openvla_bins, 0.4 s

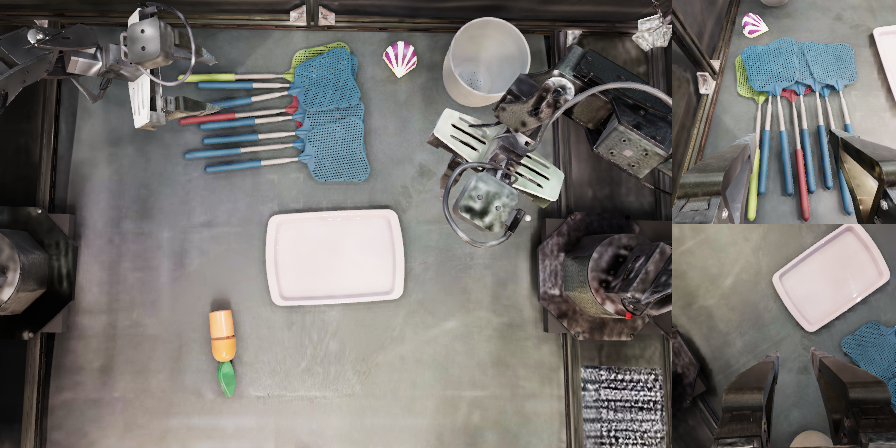R 153 -34 649, -24 44 87, -86 -50 2, 26. L -182 -203 745, 76 1 64, 7 99 -10, 64. Camera 854, 4 -10 -99

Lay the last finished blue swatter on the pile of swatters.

128 128 128 128 128 128 104 126 127 118 127 127 129 255
